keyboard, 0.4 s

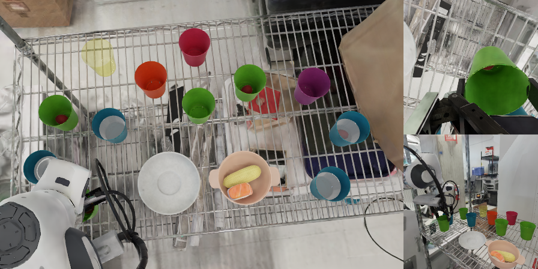R -248 757 49, -11 98 16, -90 -2 -44, 74. Camera 855, 0 97 26, 100 0 0

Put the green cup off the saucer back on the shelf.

> x40
